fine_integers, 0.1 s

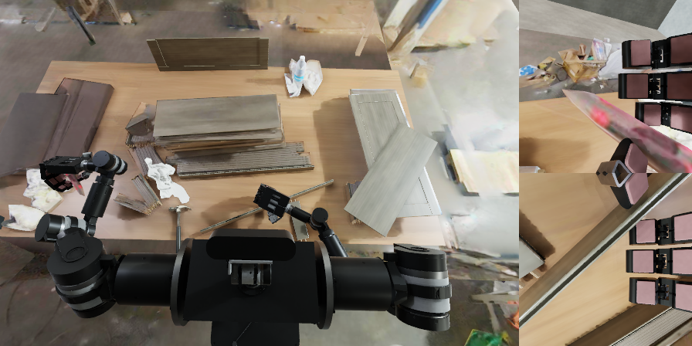R 416 -49 29, -20 68 -71, 97 25 -4, 27, tips -22 93 160, -35 119 148, -40 138 124, -37 157 98. L 432 874 237, 38 45 -81, 64 -76 -12, 15, tips -18 -100 156, -27 -130 147, -41 -130 108, -39 -147 82. Camera -38 -15 1370, 43 1 -90, 2 -100 0
41569,-4935,2892,-15139,-19113,-5779,2661,-2173,9280,16018,-3462,11856,14777,-3980,13831,12358,-3688,15744,9812,43215,87431,23699,-25751,-8787,-7538,1495,-1806,-9973,15630,-2669,-12952,14688,-4080,-12954,10806,-3912,-14743,8224

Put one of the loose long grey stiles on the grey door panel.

41567,-4956,2803,-15144,-19096,-5761,884,-1892,9350,15933,-3203,11557,14485,-3960,11807,10593,-3632,13747,8172,49013,84255,24602,-26602,-7096,-8023,1370,-1743,-9974,15658,-2622,-12996,14720,-4087,-12951,10805,-3916,-14729,8215
